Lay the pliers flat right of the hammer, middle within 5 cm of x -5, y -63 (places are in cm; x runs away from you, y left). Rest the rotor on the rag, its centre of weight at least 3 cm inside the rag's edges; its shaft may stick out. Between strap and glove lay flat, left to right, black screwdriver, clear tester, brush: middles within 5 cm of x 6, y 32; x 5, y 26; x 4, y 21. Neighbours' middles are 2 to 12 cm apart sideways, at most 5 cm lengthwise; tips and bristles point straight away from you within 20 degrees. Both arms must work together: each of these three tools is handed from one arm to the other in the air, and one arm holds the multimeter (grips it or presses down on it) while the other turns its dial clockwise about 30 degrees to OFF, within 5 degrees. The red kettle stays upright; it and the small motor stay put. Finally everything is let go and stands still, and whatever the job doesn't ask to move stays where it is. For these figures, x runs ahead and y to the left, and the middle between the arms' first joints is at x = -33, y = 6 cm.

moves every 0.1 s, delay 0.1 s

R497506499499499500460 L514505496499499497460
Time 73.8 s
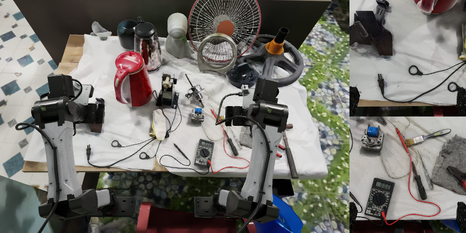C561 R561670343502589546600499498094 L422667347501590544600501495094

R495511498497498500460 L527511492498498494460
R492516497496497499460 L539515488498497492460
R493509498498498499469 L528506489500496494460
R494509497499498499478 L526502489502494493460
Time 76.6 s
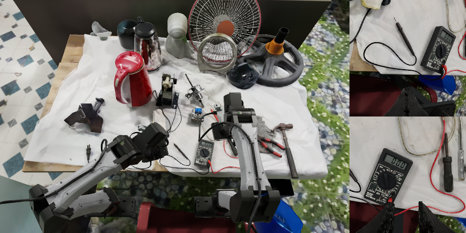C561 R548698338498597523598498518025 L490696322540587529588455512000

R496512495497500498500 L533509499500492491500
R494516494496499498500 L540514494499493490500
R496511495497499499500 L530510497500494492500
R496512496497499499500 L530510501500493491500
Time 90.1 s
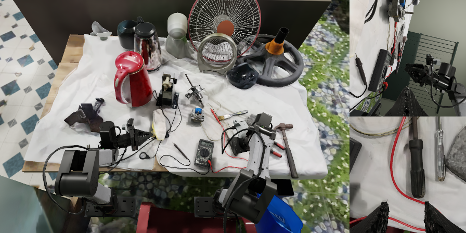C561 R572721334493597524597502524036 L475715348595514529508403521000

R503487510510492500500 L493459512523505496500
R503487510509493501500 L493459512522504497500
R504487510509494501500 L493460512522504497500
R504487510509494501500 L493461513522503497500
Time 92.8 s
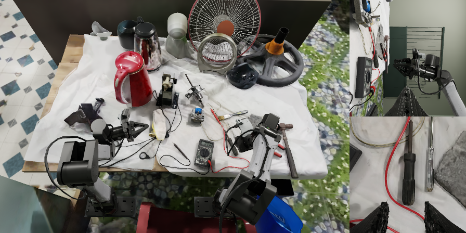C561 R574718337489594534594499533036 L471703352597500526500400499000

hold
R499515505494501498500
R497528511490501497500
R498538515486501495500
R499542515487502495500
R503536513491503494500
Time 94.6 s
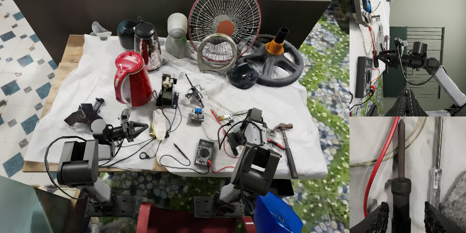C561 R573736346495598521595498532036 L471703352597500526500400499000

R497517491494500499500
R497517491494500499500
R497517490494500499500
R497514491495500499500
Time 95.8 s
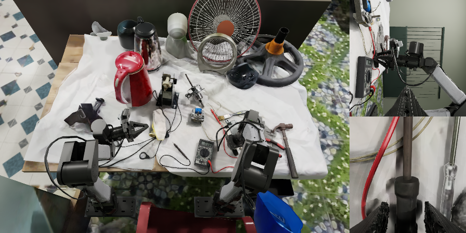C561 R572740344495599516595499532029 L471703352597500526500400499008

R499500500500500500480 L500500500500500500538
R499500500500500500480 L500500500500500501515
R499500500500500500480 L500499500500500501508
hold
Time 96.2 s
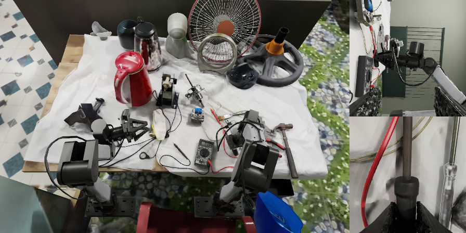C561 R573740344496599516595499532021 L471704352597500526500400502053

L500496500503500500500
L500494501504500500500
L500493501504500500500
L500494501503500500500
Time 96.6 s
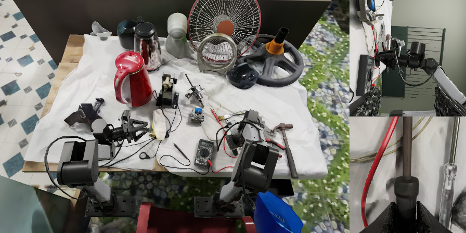C561 R572740344496599516595499532021 L471705352597501525500400503054

R492487500 L501495501
R483475500 L501495500
R477462501 L502496500
R483462501 L501497500
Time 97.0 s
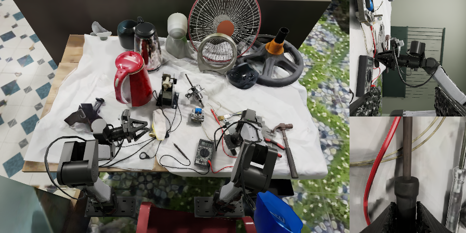C561 R569739344495599514594500533021 L471704352597500526500400501054

R483457504503503503490 L502499500
R479458502501505507490 L503499500
R475459501500504509490 L503500500
R469461502500505516490 L504500500
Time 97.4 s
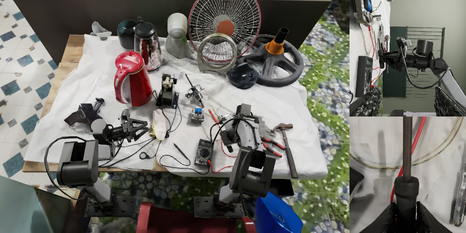C561 R563731345494599514595501532021 L471704352597500526500400500054

R464464502500506523490 L505500500
R460466502499507527490 L506500499
R457467503499507530490 L506500499
R455468504498507531490 L506501499
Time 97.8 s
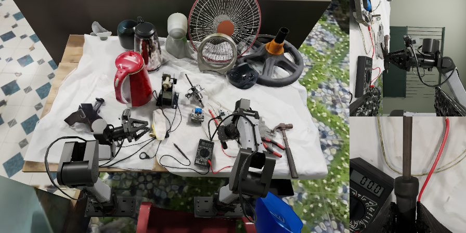C561 R555724347480597514595516526021 L472703352597500525500400500054

R454469504498506532490 L506501499
R453470505497506533490 L506502499
R452470505497506534490 L506502499
R452469507498507534490 L506502499
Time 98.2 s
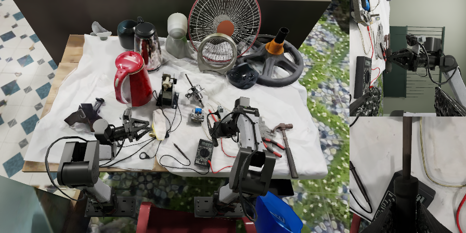C561 R544719348457589515590540519021 L473703352597500525500400499054

R452468508498507534490 L506502499
R452469508499507534490 L506502498
R453471509499507534490 L506502498
R453475508499507534490 L506502498
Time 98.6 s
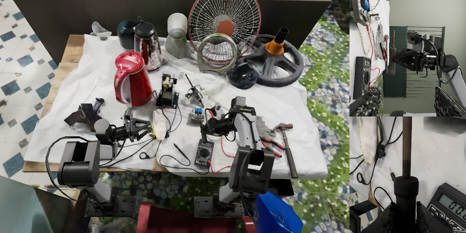C561 R532714350437576517577562512021 L474703352597500525500400499054

R454474509499507535490 L506503498
R455473510500507535490 L506503498
R456469512502507535490 L506503498
R457465514504507535490 L506503497
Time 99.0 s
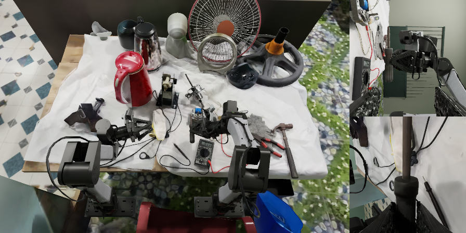C561 R517716350419555518556583499021 L476703352597500525500400499054

R458461515506506535490 L506503497
R459458517508506535490 L505503497
R460455518509505534490 L505503498
R459452518510505535490 L506503498
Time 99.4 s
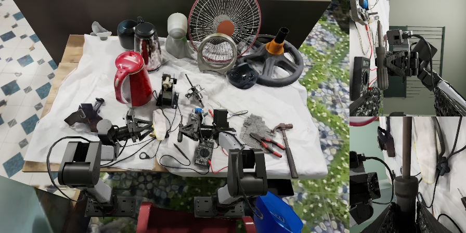C561 R506716352411537526536593490021 L476703352597500525500400499054

R455453515510505536490 L506503497
R463460509508503531490 L517503496
R473463504509502525490 L525503495
R483462503510502519490 L529503495
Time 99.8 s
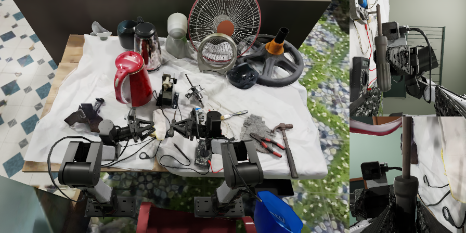C561 R497713355407519530517598488021 L480703351597500525500400499054

R493462504512502514490 L518502498
R500465506513502509490 L513502501499496501500
R502475505511502505490 L511502501499496501500
R502484504509502503490 L514503499
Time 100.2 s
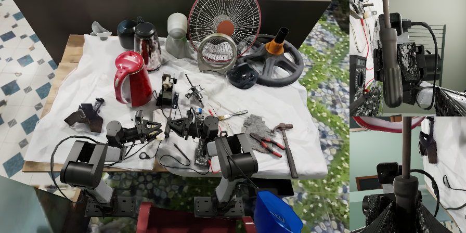C561 R493707355405507531504600491021 L486703350597500524500400499054

R502488504508502502490 L512506498
R502489504508502502490 L510507499498498501500
R502492503506501501490 L509507499
R502494502504501501490 L510507499
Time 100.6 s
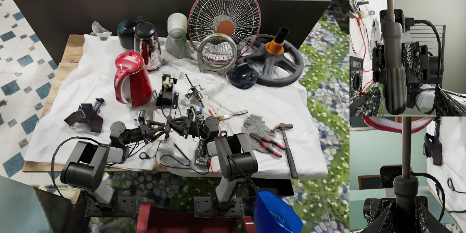C561 R493705356405503532502600496021 L490702349597500525500400498054

R502497502 L510507499
R501498502 L508507499
L504507500
L502507500
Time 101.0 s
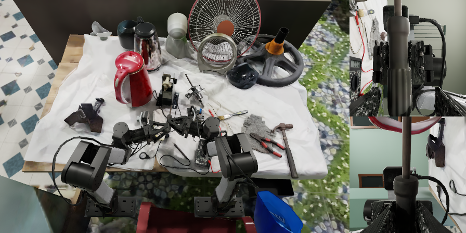C561 R493704356405502532502600499021 L492702349597500525500400498054

L502507500
L502507500
L502507499
L501507499
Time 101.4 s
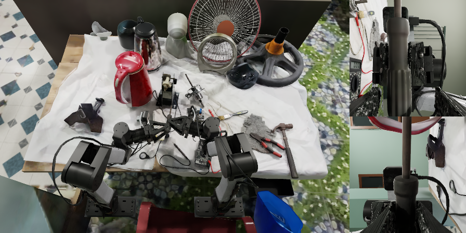C561 R493704356405502532502600499021 L493702349597500526500400498054

L501507499
L501506499
L500505500
L500504500
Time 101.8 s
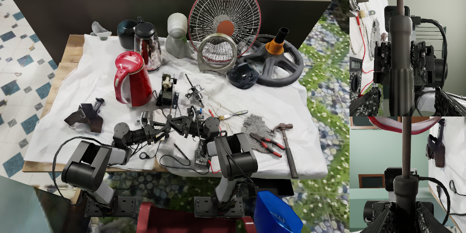C561 R493704356405502532502600499021 L493703349597500526501400499054

L500503500
L500502500
hold
hold
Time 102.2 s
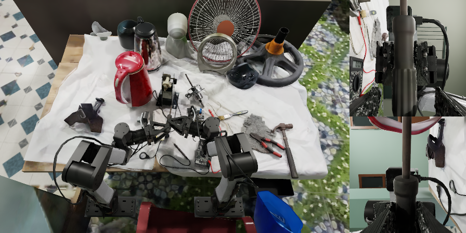C561 R493704356405502532502600499021 L493703349597501526501400499054

hold
L500501500499500500460
L500501500499500500460
L500501500499500500466
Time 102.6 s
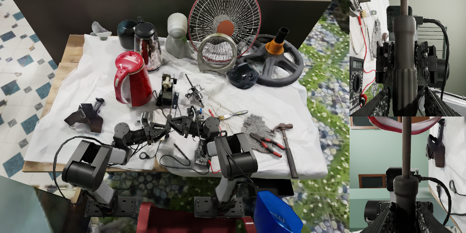C561 R493704356405502532502600499021 L493704349597501526501400500028

L500499500500500500479
L500499500500500500479
L500499500500500500479
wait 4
R500500500500500499514
R500500500501500500514
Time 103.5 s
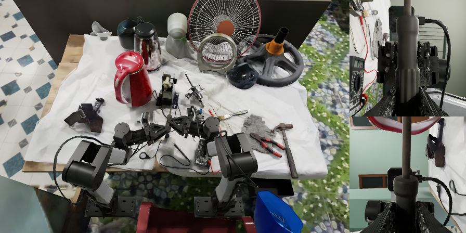C561 R493704356405502532502600498022 L493704349596502526501400501022

R500499500501500500512
R500497500 L500497500
R500497500 L500497500
R500497500 L500497500
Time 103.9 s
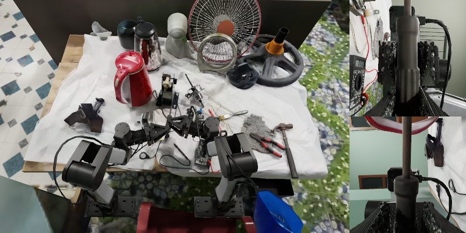C561 R493705356405503532502600497034 L493705349596502526502400502022

R513497498 L485497502
R526498497502500499500 L470498503502500501490
R536498495502499498500 L458498504502501502490
R529498489502497498500 L467498499501503502490
R528502482502493492500 L473502493501505509490
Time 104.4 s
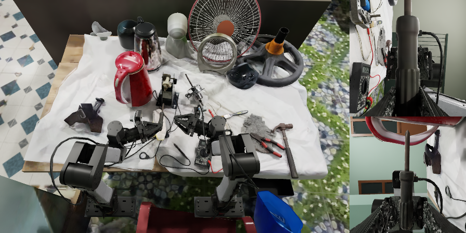C561 R501704360407503538503600498034 L483705353595503532503400501022

R531507478502491487500 L474506491501506516490
R526508480500492488500 L480504493501505514490
R525510482499492487500 L478508495500504517490
R524517479497490484500 L479519491496504520490
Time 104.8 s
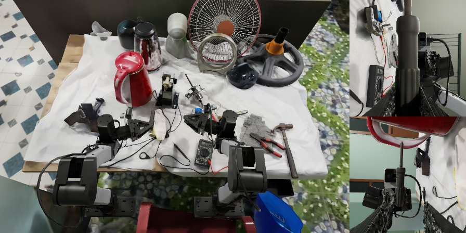C561 R512703359408512538515599505034 L475704353594514532516401496022

R530518477497491482500 L475518490496504523490
R535514473498491479500 L471516490497502525490
R538513471499491477500 L471517488497501527490
R540516470498491475500 L471517487497501527490
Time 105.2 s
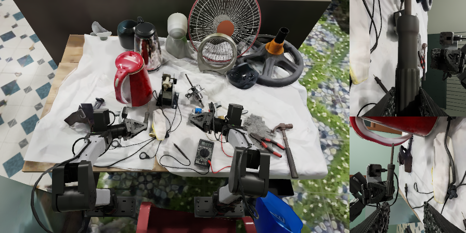C561 R519705360410526536531595509034 L467709354588536532539408496022

R541520468496491474500 L471514489498501527490
R538520466495491475500 L470511492499500527490
R533518466495491477500 L469508493499500527490
R527516469495492480500 L468507495500499527490
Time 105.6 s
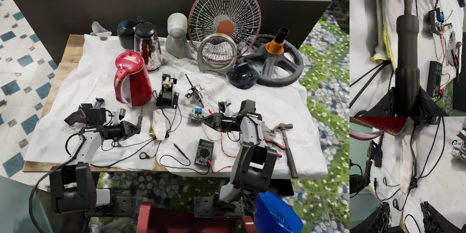C561 R535709357422552534559579515034 L457715352572562532566425496022

R527513475496493481500 L467506496500499527490
R529511479497494481500 L467506497500498527490
R530509482497495481500 L466505498501498527490
R530509483498496481500 L466504500501498528490
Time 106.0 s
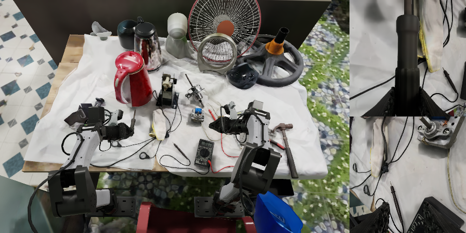C561 R544712354433567532574565519034 L450718352555577533582443495022

R530508483498497481500 L465503501502498528490
R531507484499497481500 L464502502502497528490
R532503485500497480500 L465502502502498528490
R533500486502496480500 L465503501502498528490
